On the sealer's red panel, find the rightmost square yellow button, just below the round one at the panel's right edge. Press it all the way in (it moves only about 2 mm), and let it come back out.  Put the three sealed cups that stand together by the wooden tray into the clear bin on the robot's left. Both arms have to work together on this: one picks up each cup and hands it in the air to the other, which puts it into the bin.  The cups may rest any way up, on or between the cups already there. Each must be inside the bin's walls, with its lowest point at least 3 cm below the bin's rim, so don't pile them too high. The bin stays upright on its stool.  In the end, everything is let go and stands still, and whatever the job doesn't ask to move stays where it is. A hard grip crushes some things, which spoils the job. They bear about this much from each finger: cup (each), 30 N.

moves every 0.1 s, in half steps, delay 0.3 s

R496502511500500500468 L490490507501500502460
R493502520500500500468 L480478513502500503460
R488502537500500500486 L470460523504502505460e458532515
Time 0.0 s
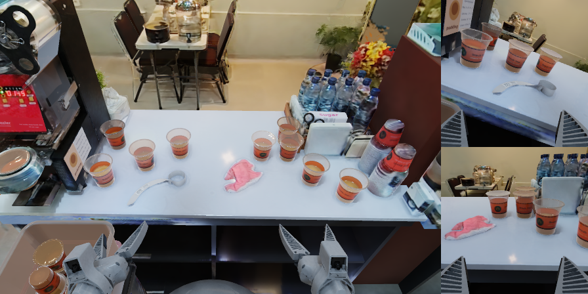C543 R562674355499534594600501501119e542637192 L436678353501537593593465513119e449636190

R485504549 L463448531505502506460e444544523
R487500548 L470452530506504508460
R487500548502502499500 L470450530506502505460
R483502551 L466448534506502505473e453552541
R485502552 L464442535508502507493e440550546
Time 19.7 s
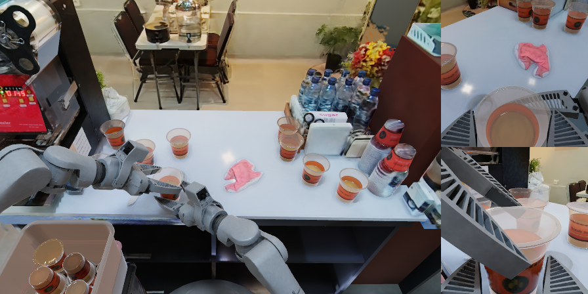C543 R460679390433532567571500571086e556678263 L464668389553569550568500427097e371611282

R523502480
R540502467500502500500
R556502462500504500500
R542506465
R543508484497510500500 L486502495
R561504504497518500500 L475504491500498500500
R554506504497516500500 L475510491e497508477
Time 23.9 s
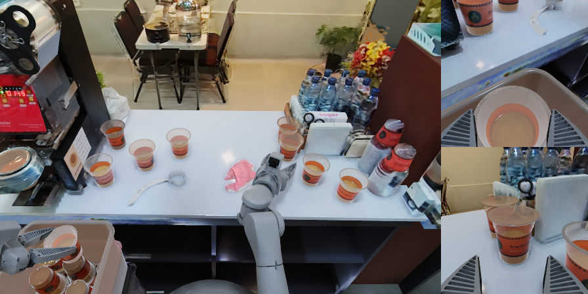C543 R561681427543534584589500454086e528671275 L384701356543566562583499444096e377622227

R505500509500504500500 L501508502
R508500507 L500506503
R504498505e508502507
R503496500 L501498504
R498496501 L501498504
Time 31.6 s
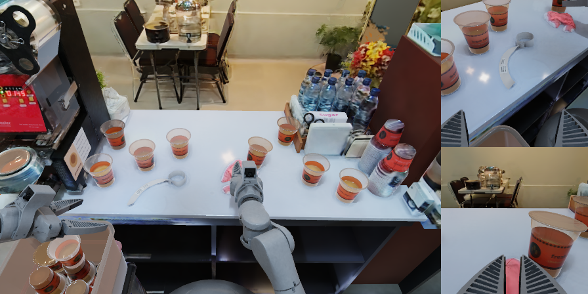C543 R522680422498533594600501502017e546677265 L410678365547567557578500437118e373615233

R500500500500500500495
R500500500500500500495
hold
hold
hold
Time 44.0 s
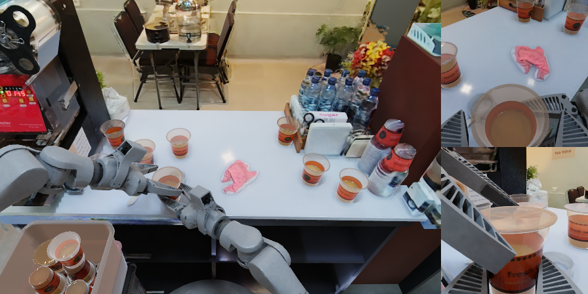C543 R460680390431525568571504570066e563677262 L463667389554568549568499427118e371611281

L498500507501500502495
L496500505501500502495
L497500502501500502493
L498502501500500500493
L498502501500500500493
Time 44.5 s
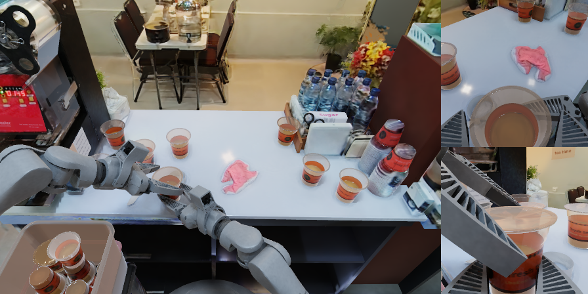C543 R460680390431525568571504570066e563677262 L464668390554568550568499427115e371612282

L498500501500500500493
L500500500500500500493
L500500500500500500493
L500500500500500500493
L500500500500500500493
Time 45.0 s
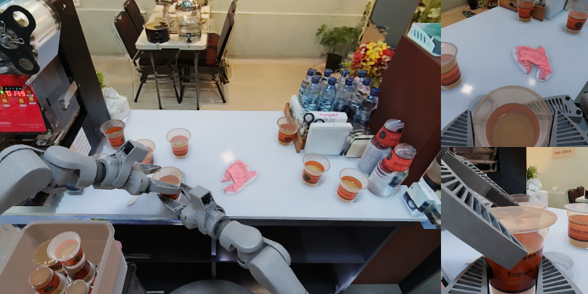C543 R460680390431525568571504570066e563677262 L464668390554568550568500427102e371612282

L500500500500500500495
L500500500500500500495
L500500500500500500507
hold
hold
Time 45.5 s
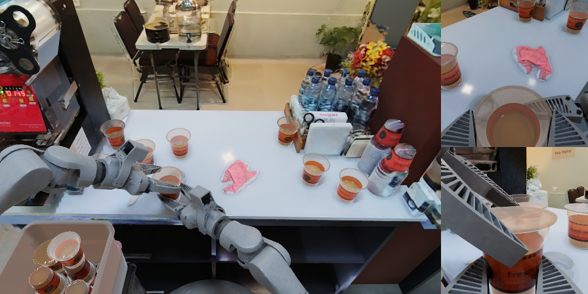C543 R460680390431525568571504570066e563677262 L464668390553568550568500427098e371612282

hold
R500500500502498499522
R500500500502498499522
R500500500500500500512
hold
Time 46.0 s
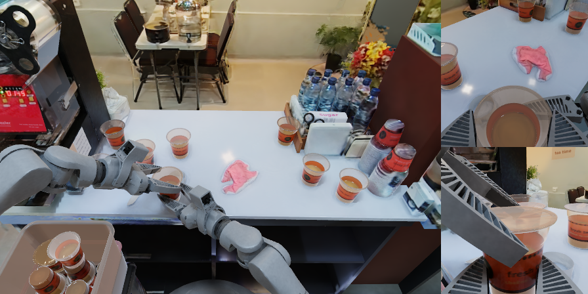C543 R460679390431525568571504570070e563677262 L464668390553568550568500427098e371612282

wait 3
R510502490
R521502481
R544502471
R558500463498504501500
R539504472
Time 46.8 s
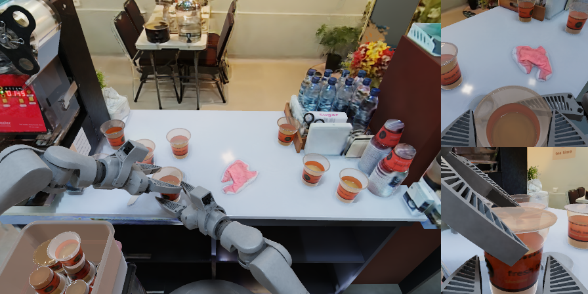C543 R462679389431525568571504570086e564677261 L464668390553568550568500427098e371612282

R542504495498510501500 L485500494
R561500516500520500500 L472502486
R543500510498514501500 L476508488
R536500518497514500500 L463516478
R544500531497522500500 L442508474500498500500e494520444
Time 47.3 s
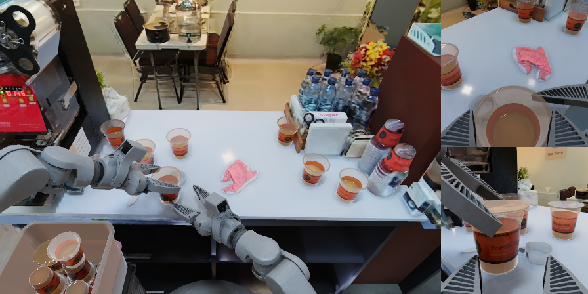C543 R474679386436525572575504566086e569676253 L462667390554568550568500427098e371611280

R547498535497524500500 L438526462e496536440
R546500533497522500500 L445536452492498499500
R547498535497520500500 L441526457
R548500536497522500500 L440524458496498498500
R532498526500516500500 L461520469
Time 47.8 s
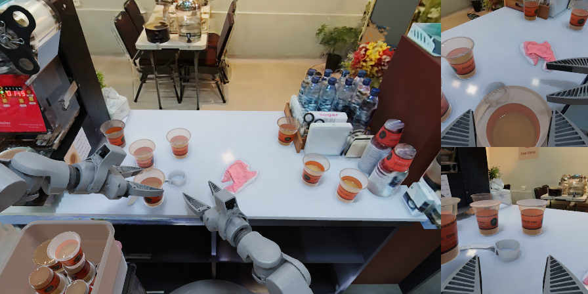C543 R485679392449526582585504552086e565676249 L449667385553567552569502428098e369612268

R530498525500514500500 L461520469
R539498531499518498500 L444508470
R545498536497522500500 L436512466499496498500
R530498525498514501500e466502506 L458514475
R528498524500514500500 L458514475
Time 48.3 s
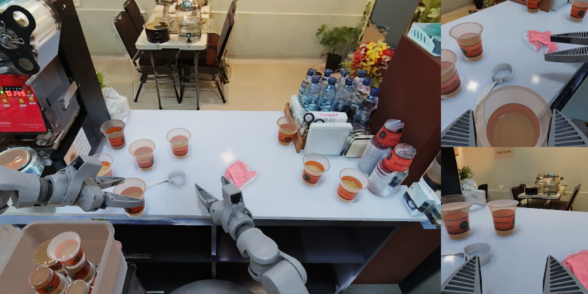C543 R495679400463528589593504537086e559677249 L435669378552568552570501428098e370617256

R542500531499518498500 L441506472
R545500536497520500500 L433510468
R531498527498514501500 L456510476
R534498527500516500500 L454508477499496498500
R546498533499520498500 L441506472
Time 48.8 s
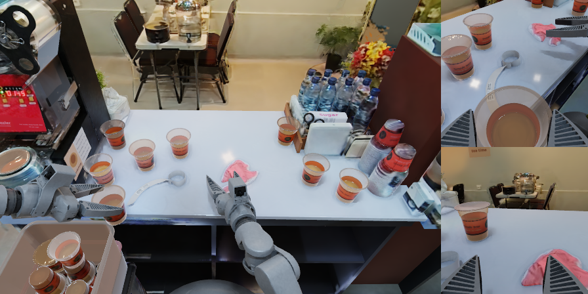C543 R504679407477529593597504523086e551677252 L422670371552567552570501429098e371618245

R544496537497522500500 L433508468
R530496525498514501500 L454508477e502480473
R530496525500514500500 L453506478500496500500e502474473
R543498533499520498500 L442508471
R546494537500522500500 L436510466
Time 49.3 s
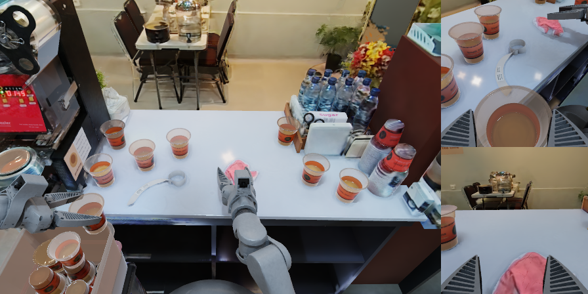C543 R514679414492530595600504507086e543676256 L408671365552567553571500430098e372618237

R531494527500514500500 L453506478
R534494527500514500500 L453504478500498497500e499470483
R544494534498520501500 L440504471e500462480
R546494537498522501500 L430512465498496501500
R530492525500514500500 L457508477
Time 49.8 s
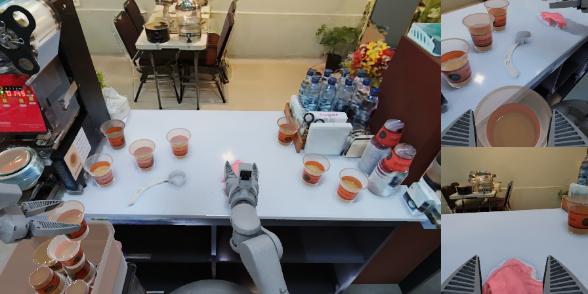C543 R522679420506531595600503493086e537675262 L396672359551567554572500431098e373614232

R532492526500514500500 L453506478e498472494
R546494533500520500500 L441506472e498462497
R548492539500522500500 L435512464
R529492528500514500500e494492538 L459508476
R531492527500516500500e496490541 L458514482500498500500
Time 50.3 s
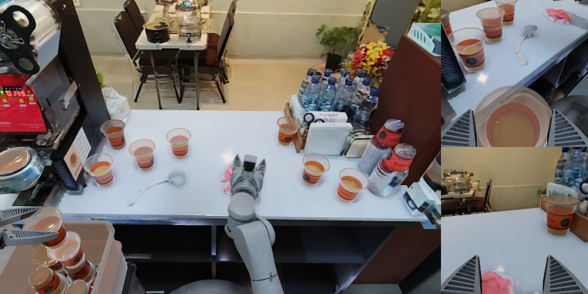C543 R532679427520533592597503478086e530673269 L381673353550567555574501432098e373608229

R541494534500520500500 L447526477e494470512
R543492540500522500500 L439534474e492466519
R546492543500522500500 L452552477
R547492545500522500500 L467562483
R545492541500520500500 L473554491
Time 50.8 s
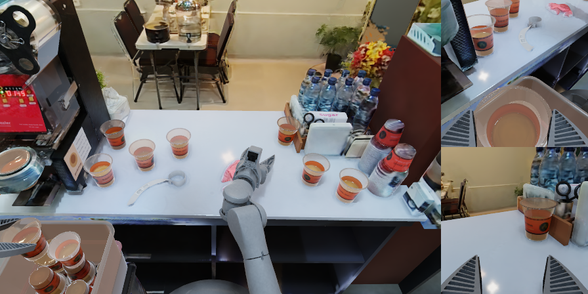C543 R542679435536534587592501461086e526669280 L368678346550566555574500433098e372604231

R536496540501514502495 L482546499e493492533
R528498536501510502495 L492542503e493486533
R523500530500508500493 L496544498
R520500525500506500494 L498532501
R517500519 L498520507
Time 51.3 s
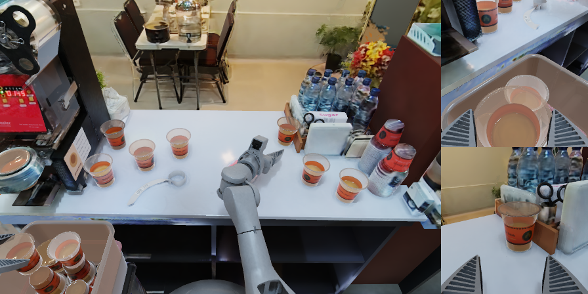C543 R553680444550534580585501447082e523663293 L361692343550566555574500433098e370603238

R511498514 L498512507
R510500513501502502500 L496508508e496490518
R510502513 L498508507e497488520
R509504511 L499516498
R507504510 L500512500
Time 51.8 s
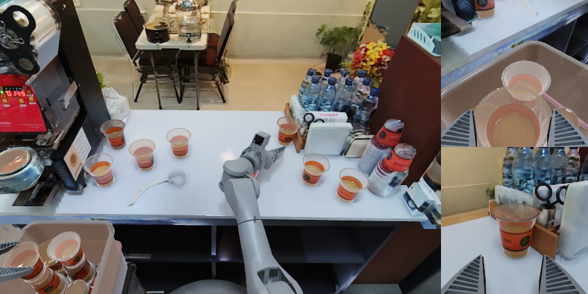C543 R557680449553534578583500444075e523660299 L361700342550567555574499433098e369604242

R507502510501502502500 L499506506
R507502510 L499504508
R507502510 L498504507
R505502506 L498500507
R502500503 L499498506
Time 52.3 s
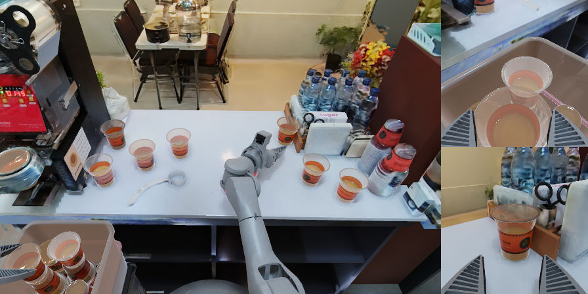C543 R559681451553534578582501443075e523659300 L361704342550567554574499432097e369603245

L499496506
L499496506
L501496504
L501496504
hold
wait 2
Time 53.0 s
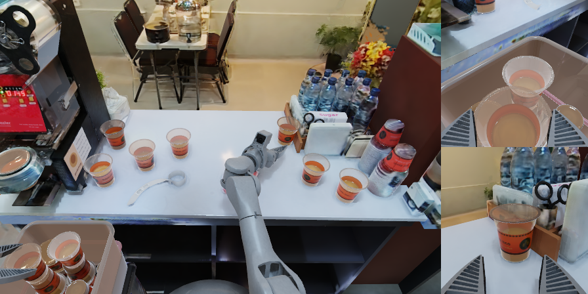C543 R559681452553534577582501443075e523659302 L361704342550567555574500433097e369604246

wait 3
R506504508 L499504498
R511506514 L499506498
R519512528 L500510500
R528516539 L501510502
R533518546 L500512503
R529514544 L500512503
R521508534 L500506503
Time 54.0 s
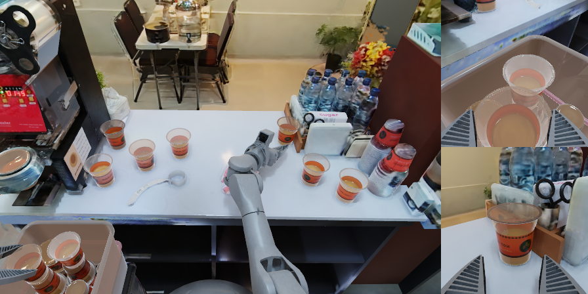C543 R562684456553534577582502443075e525657305 L361706342550567555574499433097e369605246

R518506527 L500504503
R516506523 L501506502
R515506519 L500506503
R511504517 L500504503
R510504513 L501502502
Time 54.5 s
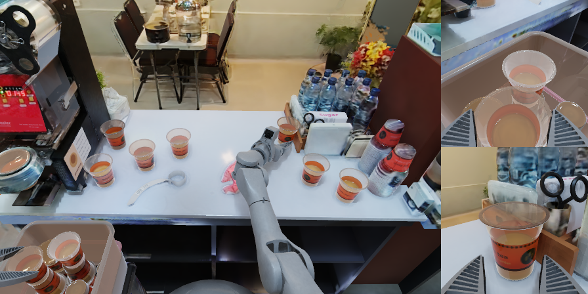C543 R568687465553534577582502443075e528652313 L361708342550567555574499433097e369606247

R506502508
R506504508 L501502502
R505506509 L503504500
R505504509
R506502508 L500502500
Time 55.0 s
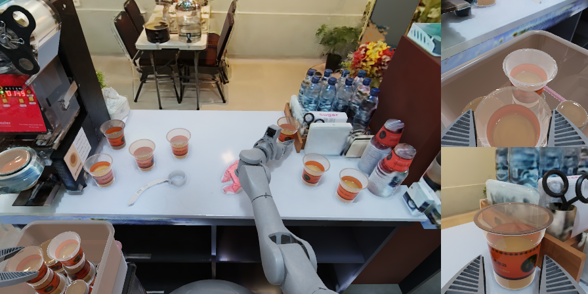C543 R571688468553534577582502443075e530650317 L361709342550567555574500433097e369606248

R505502506
R502502503499500498495 L500502500500500500516
R500500500499500498495 L501502502500500500516
R500500500500500500493 L500502500500500500510
R500500500500500500493
